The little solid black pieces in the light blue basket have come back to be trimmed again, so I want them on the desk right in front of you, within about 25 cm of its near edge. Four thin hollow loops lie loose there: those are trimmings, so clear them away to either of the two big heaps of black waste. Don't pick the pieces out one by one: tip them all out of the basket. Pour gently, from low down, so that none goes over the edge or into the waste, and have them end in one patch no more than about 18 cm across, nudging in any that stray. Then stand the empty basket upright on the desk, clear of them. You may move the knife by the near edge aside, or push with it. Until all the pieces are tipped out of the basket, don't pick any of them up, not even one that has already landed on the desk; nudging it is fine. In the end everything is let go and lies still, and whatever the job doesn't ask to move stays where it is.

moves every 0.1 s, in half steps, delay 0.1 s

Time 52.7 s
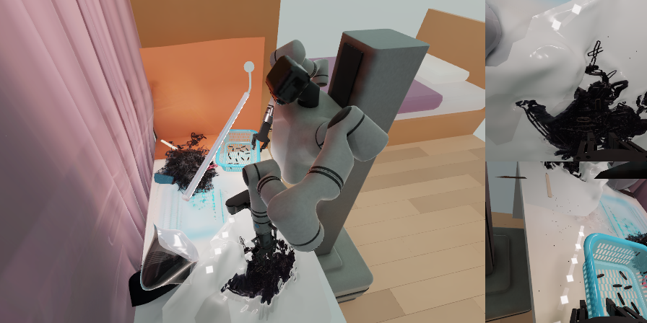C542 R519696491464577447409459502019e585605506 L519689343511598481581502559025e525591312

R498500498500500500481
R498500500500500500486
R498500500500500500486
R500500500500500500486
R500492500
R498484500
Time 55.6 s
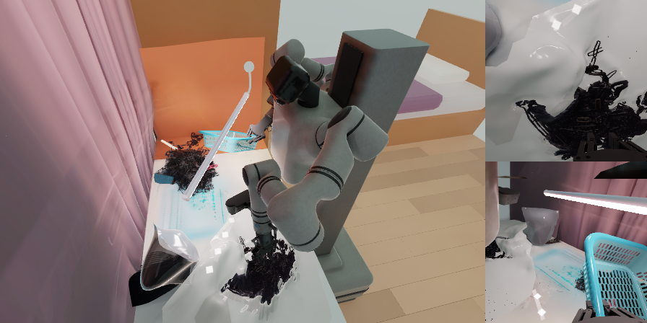C542 R506666471432545442430484570015e595601488 L519689343511598481581502559025e525591312

R491478480484518473490
R489480480484518475490
R491482482481518477490
R489480482479518481490
R489480480478518483490
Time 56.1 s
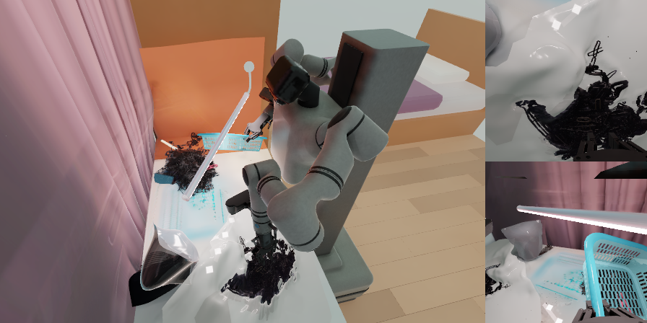C542 R503660466433550445443513581015e599593486 L519689343511598481581502559025e525591312

R490480476476520482490
R490480476474520484490
R490482474474520486490
R488484472474520488490
R486486470473520490490
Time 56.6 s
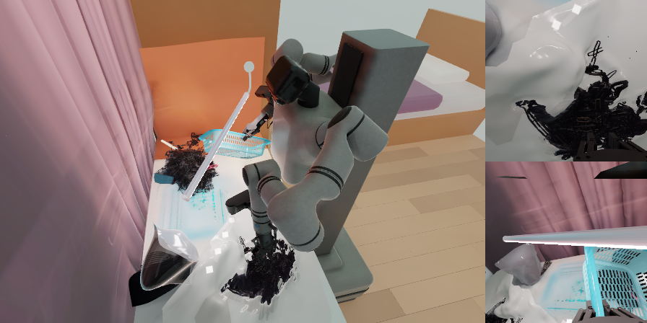C542 R500655459430547446462540583015e600589484 L519689343511598481581502559025e525591312

R483486469473522490490
R483488463471522489490
R484492459471520489490
R483490455471518491490
R479484450473518494490
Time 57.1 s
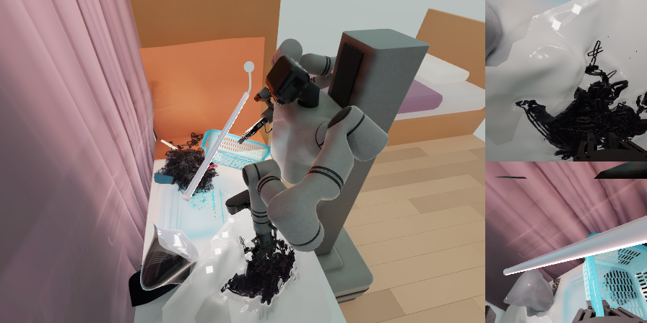C542 R496652448425540448483565574015e601589477 L519689343511598481581502559025e525591312

R480488446473514494490
R480492444475510494490
R479498442477508494490
R479498442478506497490
R480502446482504497490
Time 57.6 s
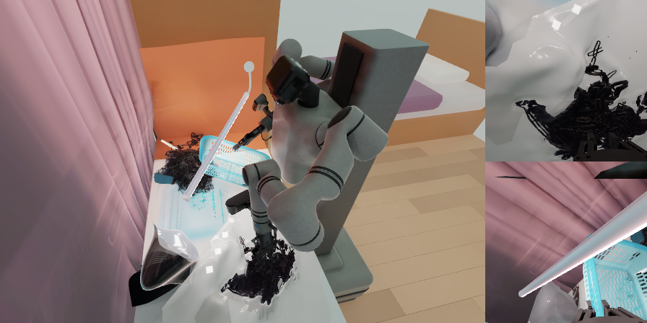C542 R492650435422533447493580560015e600592472 L519689343511598481581502559025e525591312

R481502451482502497490
R488500476484500502490
R494500497485498504490
R497500508485498504490e492524541
R499496508483496503490e491522545
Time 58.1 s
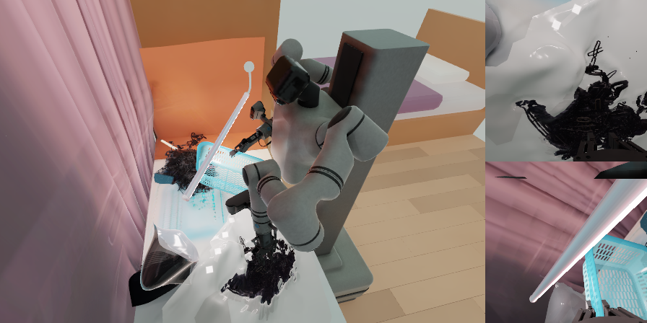C542 R489650429421523443493589546015e598600472 L519689343511598481581502559025e525591312

R503502509484494502490
R501500508485496504490
R501500508485496504490
R499500508483496503490e483524532
R499500508483496503490e483524534
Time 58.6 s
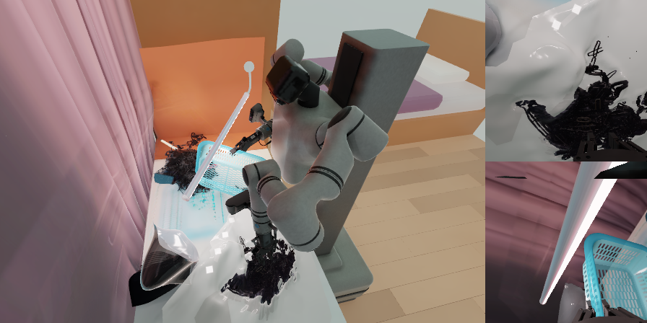C542 R489651432423514438491594532015e595605479 L519689343511598481581502559025e525591312

R501502508485496504490
R502498510485496504490
R500492510487496504490
R501492506491498505490
R503494507491498503490
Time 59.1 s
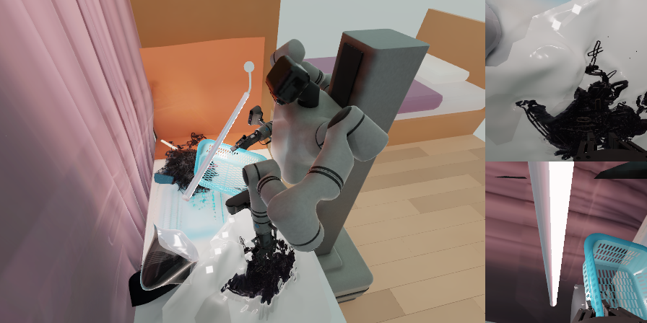C542 R490651435424504435487597521015e591610485 L519689343511598481581502559025e525591312

R501492508490498502490e488508528
R500490510490498502490e485508530
R504496503494496501490
hold
hold
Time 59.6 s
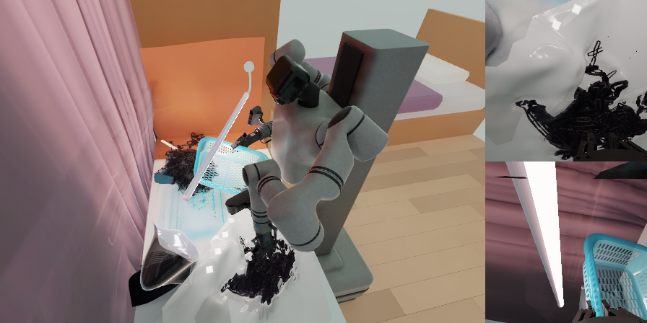C542 R490649437425499434486598515015e590610489 L519689343511598481581502559025e525591312

hold
hold
R510496528507504497490
R520492556513506496490
R526494571517508495490
R518498541511504496490
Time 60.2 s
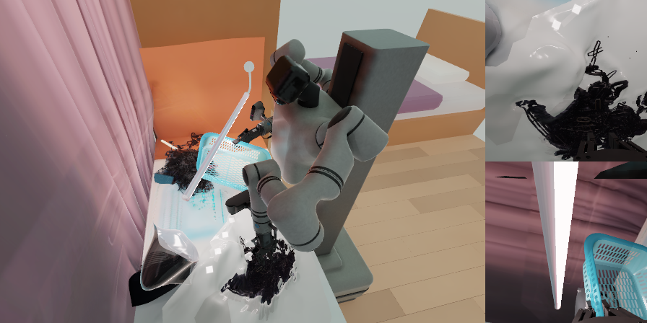C542 R493648446423506437488597523015e592605490 L519689343511598481581502559025e525591312

R518498539511504496490
R520494556515506494490
R524494570519506493490
R516496541511502496490
R518500539515502494490
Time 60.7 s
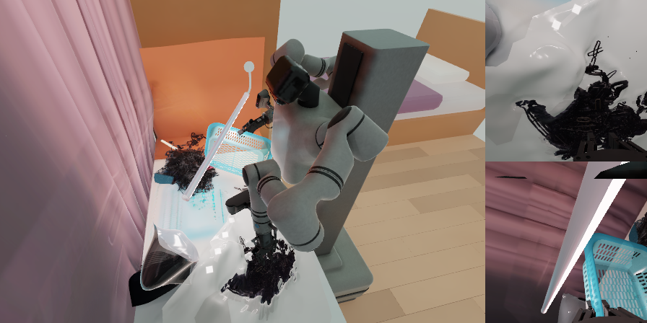C542 R497647459421516441493594535015e597594493 L519689343511598481581502559025e525591312

R524498554523502493490
R525500561523502493490
R527506549527496496490
R528508543533490497490
R527514533535484497490
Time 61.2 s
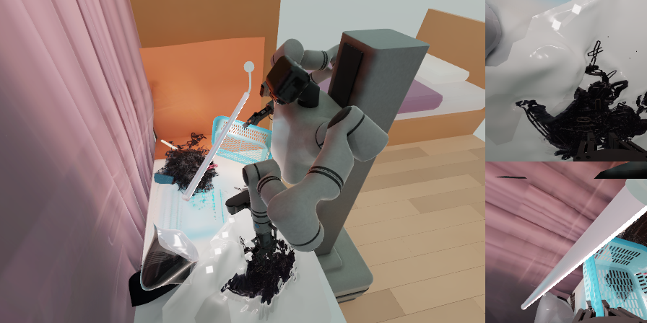C542 R503647472423532445495583556015e598585495 L519689343511598481581502559025e525591312

R527518522535482499490
R524520514532480503490
R522520512530478503490
R521516509528476502490
R519512509528474504490
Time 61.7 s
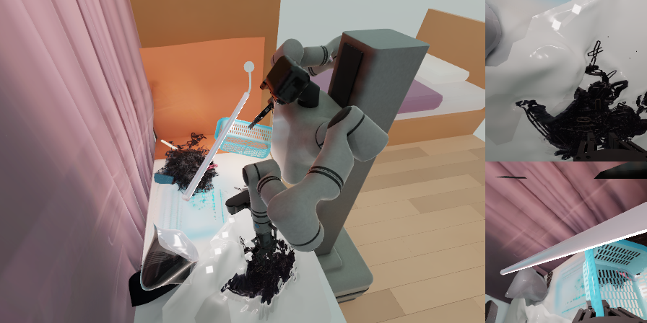C542 R509652477433547443481563575015e598579498 L519689343511598481581502559025e525591312

R517512507527474506490
R517514507527474508490
R517514507525472508490
R515516506525472508490
R513518508525472508490
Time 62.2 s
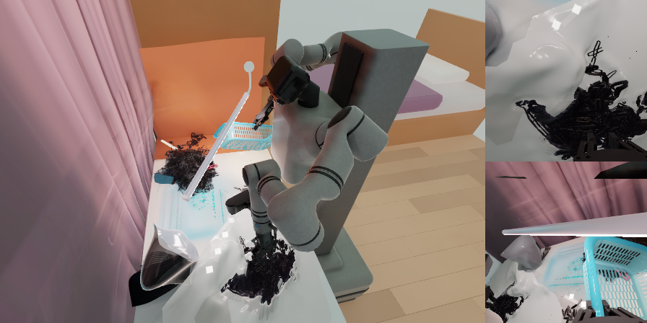C542 R513655479442556441460544581015e596578501 L519689343511598481581502559025e525591312

R513518506523472508490
R513520508523472510490
R513522508523470510490
R511524510522472512490
R510526512522472512490
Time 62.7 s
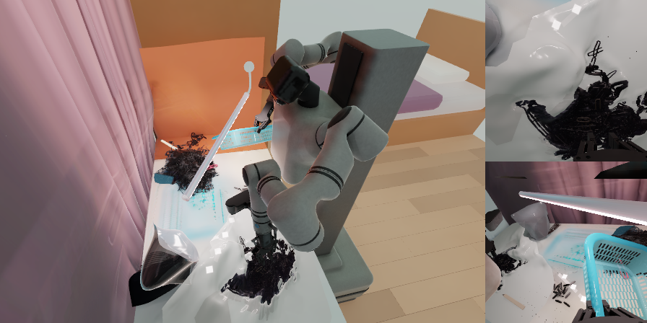C542 R517661481454565440434520573015e594579505 L519689343511598481581502559025e525591312

R510530514522472512490
R508532515522472514490
R508534515520474513490
R508536515520474515490
R508540515520474515490
